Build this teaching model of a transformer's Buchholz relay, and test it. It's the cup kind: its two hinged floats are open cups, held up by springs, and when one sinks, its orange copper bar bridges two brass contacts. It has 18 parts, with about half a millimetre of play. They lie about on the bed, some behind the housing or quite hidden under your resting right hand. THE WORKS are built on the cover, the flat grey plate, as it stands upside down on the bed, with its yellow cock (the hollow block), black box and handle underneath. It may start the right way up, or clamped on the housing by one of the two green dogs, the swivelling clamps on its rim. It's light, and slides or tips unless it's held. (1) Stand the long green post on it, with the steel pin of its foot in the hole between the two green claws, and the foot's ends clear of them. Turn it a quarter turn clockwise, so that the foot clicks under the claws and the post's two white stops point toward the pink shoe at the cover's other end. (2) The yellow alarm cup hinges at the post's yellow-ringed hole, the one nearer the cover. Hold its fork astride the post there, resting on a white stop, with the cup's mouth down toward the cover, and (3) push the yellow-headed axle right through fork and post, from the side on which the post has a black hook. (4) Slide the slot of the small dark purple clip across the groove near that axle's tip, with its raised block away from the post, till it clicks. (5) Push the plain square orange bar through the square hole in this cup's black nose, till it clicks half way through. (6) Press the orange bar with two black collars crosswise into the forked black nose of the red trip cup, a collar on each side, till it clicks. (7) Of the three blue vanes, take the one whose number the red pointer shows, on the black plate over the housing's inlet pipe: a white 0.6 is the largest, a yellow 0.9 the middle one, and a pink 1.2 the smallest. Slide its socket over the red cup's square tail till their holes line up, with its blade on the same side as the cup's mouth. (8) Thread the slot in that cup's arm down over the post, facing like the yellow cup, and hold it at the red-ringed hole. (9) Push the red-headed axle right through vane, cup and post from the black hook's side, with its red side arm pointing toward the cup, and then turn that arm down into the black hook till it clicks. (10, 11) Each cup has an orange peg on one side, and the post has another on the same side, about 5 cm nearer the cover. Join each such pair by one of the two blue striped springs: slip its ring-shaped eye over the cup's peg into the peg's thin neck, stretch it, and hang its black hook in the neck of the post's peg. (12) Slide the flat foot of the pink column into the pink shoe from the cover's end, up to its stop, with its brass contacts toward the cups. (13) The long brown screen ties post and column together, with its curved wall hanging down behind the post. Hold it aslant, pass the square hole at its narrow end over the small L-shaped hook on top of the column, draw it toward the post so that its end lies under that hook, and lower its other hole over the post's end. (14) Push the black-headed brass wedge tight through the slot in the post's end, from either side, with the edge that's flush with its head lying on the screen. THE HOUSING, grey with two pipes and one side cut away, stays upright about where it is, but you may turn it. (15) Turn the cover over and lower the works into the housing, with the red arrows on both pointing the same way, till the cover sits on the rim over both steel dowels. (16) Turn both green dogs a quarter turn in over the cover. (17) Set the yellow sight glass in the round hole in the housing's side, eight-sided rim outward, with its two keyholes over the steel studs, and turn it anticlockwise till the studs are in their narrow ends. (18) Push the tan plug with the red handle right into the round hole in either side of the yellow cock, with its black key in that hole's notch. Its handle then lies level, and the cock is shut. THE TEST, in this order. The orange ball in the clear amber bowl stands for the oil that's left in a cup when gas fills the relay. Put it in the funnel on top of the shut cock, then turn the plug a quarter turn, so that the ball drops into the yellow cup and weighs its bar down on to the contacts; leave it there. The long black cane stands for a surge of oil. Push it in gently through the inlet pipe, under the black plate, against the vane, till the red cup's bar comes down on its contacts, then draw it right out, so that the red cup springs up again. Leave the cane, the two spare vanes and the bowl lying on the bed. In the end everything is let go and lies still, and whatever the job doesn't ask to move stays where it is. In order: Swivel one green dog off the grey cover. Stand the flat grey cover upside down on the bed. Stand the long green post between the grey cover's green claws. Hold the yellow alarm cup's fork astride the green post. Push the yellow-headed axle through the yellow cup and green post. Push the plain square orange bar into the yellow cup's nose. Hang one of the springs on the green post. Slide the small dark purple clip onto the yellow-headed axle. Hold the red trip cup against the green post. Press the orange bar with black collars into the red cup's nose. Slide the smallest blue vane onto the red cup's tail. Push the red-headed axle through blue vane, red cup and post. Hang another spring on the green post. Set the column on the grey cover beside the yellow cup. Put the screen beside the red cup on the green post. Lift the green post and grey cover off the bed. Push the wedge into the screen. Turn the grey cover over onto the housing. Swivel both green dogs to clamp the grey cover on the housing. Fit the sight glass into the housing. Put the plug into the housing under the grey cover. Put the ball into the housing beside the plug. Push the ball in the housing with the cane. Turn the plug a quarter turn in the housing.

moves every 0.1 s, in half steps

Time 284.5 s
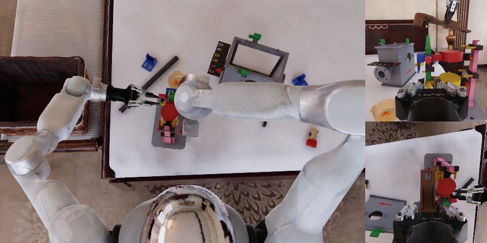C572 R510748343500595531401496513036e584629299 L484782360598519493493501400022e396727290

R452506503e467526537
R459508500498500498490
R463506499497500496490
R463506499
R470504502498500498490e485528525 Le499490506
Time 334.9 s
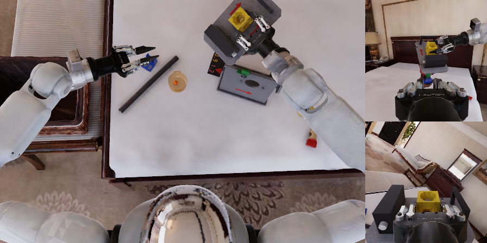C572 R546697394459527587566442548048e639694264 L487708369590517541541500409027e370697265

R512492508499510506490 L540538486
R512492508499510506490 L540538486498496500500
R521492512496518511490 L546544495500490500500
R527492515496522511490 L560558486498492500500
R510492508499510506490e499484506 L540536486e508528509
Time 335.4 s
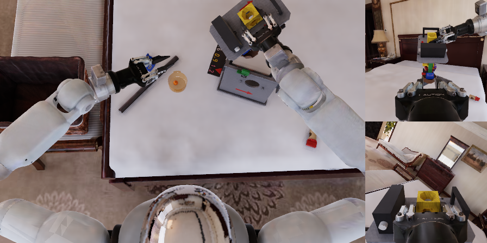C572 R552697396470528591576450541048e638695266 L498719368586518547548500412027e371701268

R509492506500510508490e501480506 L538536488498496498500e510532510
R524488509498518511490 L544544495500490498500
R531490512498522511490 L560558484498490498500
R509490506501510506490 L540536486
R509492506500510508490 L540536486498496500500
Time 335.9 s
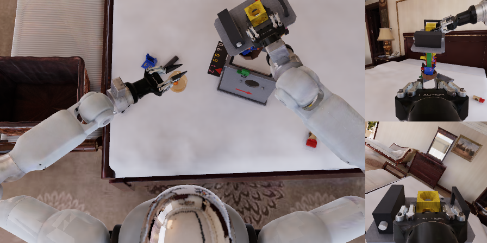C572 R557696398481529594585457531048e638693268 L507728367582517554555500417027e375708272

R518494507498518513490e496482513 L544544495500490500500
R524492509498522513490e495478517 L562556484498490498500
R511488506501510506490 L540536486
R509488506502510508490 L540536486498496500500
R520494508498518513490 L544544495500490500500
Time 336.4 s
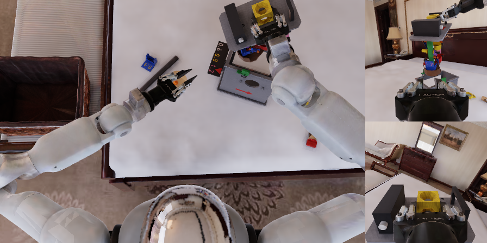C572 R563696399492531595592467519048e637691270 L516738367577517562563501422027e380716277

R524492509499522515490e492482520 L560556486498490498500e545566522
R511492506500512508490e498474511 L538536488e528546509
R513488506501512506490 L537538491498494498500
R522490506502518512490 L541544500500490500500
R524492506501522514490 L561558488498490500500
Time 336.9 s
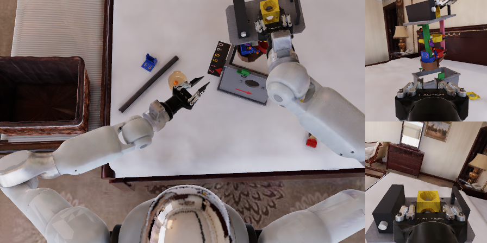C572 R568695400504534594597476504048e635688274 L527748366571517568569500428027e390728282

R511494504500512508490e494484511 L537538493498494500500
R511492506502512510490e496478511 L538540488498496498500
R521490504502520512490 L540546498500490500500
R525492505500522512490 L559560488498488500500
R509494504502510508490 L537538491498494500500e542546498
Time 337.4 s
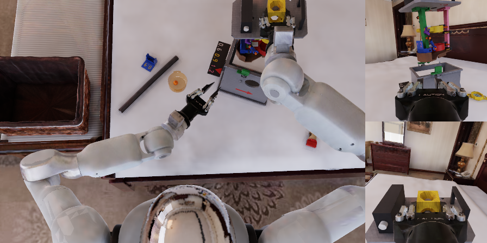C572 R573695400514536592599485491048e634686278 L538758365565517574575500434027e401738285

R511490504504512507490 L533536489496496501500e537540493
R515492501502514510490 L529534500498492500500
R511494502502512510490e494482511 L537536493498494498500
R511492504504512507490e495480507 L527530495500494500500
R511492504503510504490 L522526496
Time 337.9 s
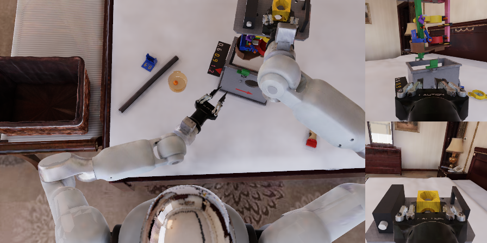C572 R576695400521537591598492480048e632684280 L544765365561517577578500438027e410746285

R507494503501506504490 L521520494498496500500
R505496503503504504490 L514514497
R509494502503510505490 L509508494
R513494502502514508490 L502506498
R513496502502514510490e493484514 L502504498
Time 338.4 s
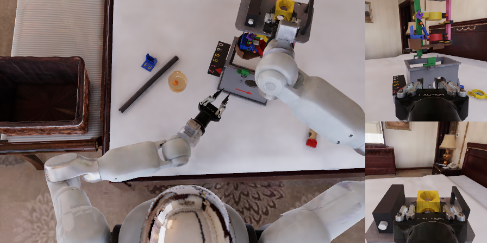C572 R578695400526539588596497473048e631683282 L547767365560518578579500439027e413748285

R515492503504514509490e492482512
R513492502503512505490
R505496503503508504490
R501498504
hold
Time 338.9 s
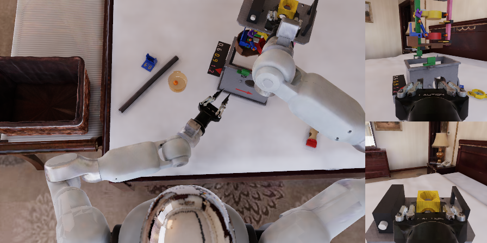C572 R580694400531539587594501466048e630681284 L547767364560518578579500439027e413748285

hold
hold
hold
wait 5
R500514500
R500528500
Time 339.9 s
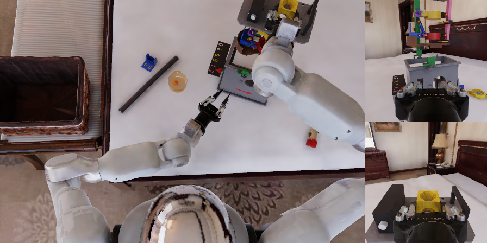C572 R580695401531538587594502466048e630681284 L547767364560518578579500439027e413748285

R502540498
R504540497
R504524497
R504522497e505490493
R504520497500498498490e504488491
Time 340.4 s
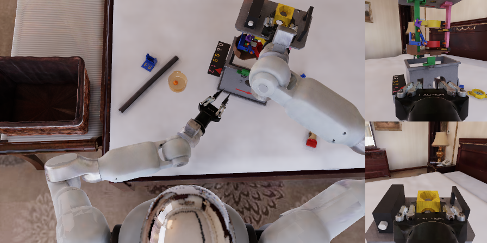C572 R580703401531538587594502466048e631683283 L547767364560518578579500439027e413748285

R505520497
R504508499
R502510500
R502512498
R502516498
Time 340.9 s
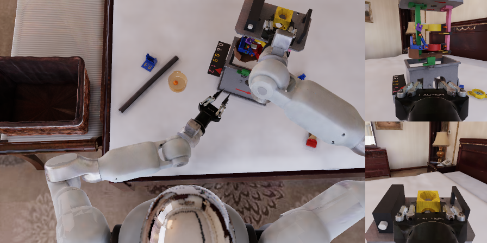C572 R581706400531538587594501467048e631682282 L547767364560518578579500439027e413748285

R504516497e502490498
R504516499e502488498
R504506499
hold
R502496500
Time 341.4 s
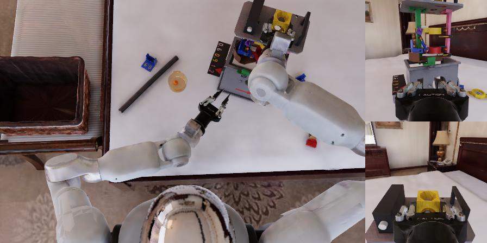C572 R581709400531538587594501467048e631681282 L547767364560518578579500439027e413748285

R502496500
R502496500
hold
hold
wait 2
R504506497
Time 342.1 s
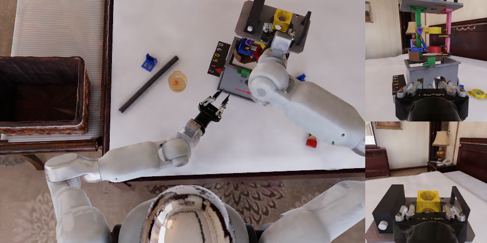C572 R581708400531538587594501467048e631681282 L547767364560518578579500439027e413748285

R503512495
R504520497
R500526498500502500490
R500528498
R496530499
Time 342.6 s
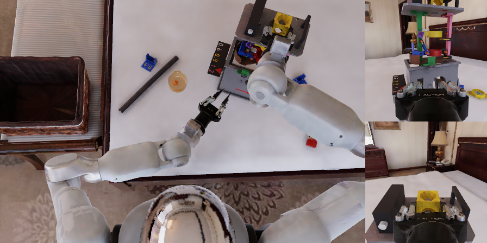C572 R582712400532538587594501465048e631682282 L547767364560518578579500439027e413748285

R496538501
R496546501e499502504
R496558499e497504505
R498560500
R498564500
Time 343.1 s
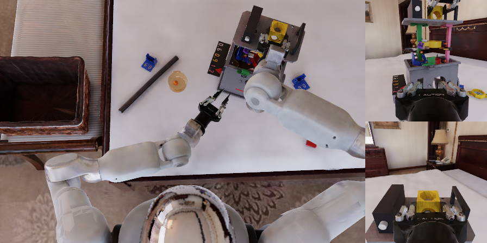C572 R582723400532537587594501465048e631684283 L547767364560518578579500439027e413748285

R498568498
R496566499
R496566499
R498566498
R498566498
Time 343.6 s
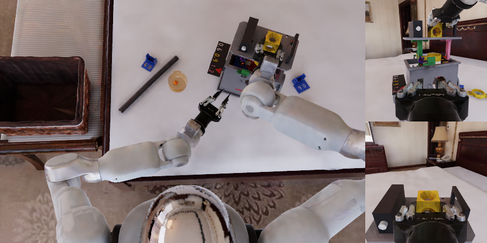C572 R582738400532537587594501465048e630689284 L547767364560518578579500439027e413748285

R498564498
R498556498
R498544498
R496536499
R496530501
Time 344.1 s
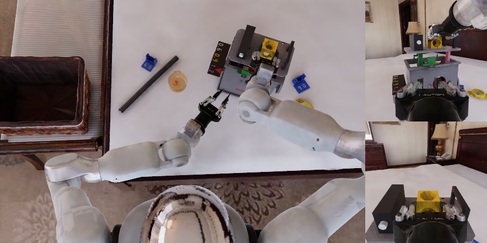C572 R582748400532538587594501465048e629692286 L547767364560518578579500439027e413748285

R496528501
R498522500
R496520499
R496518499
R496520499
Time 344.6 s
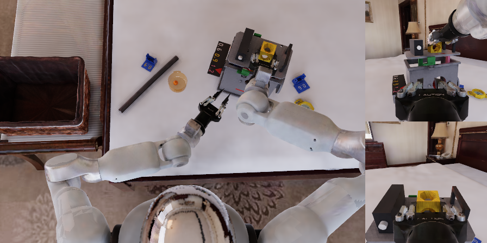C572 R582752400532538587594501465048e628694286 L547767364560518578579500439027e413748285

R496518501
R496514501
R496506501
R496504499
R496504499
R496504499
R496504499
R496502501
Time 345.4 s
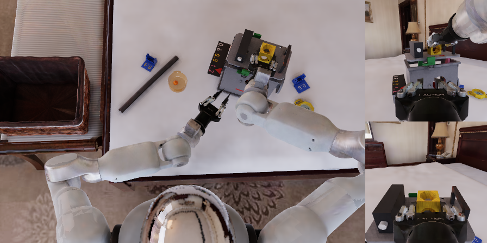C572 R582754400532538587594501465048e627695287 L547767364560518578579500439027e413748285

R498502500
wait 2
R498504500
R498506500
R496508501500498500490
R498510500
R500512500
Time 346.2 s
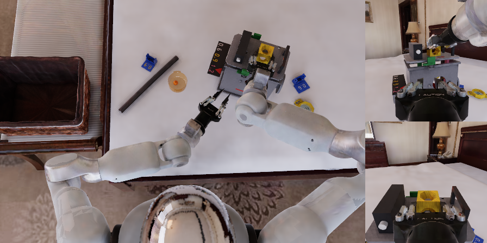C572 R581756400531538587594501466048e627695287 L547767364560518578579500439027e413748285

R500514500
R498516500
R500516500
R500516500
R500516500
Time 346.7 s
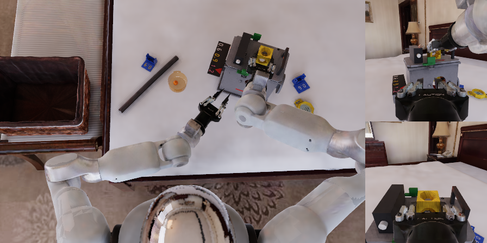C572 R581759400531538587594501466048e627697288 L547767364560518578579500439027e413748285

R498510500
R500506500
R500504500
R498504500
R498504500
R500504500
R500504500
R498504500
R498504500
R500504500
R500504498
R500504498
R498504500
R498504500498500498514
R500504498498500498512
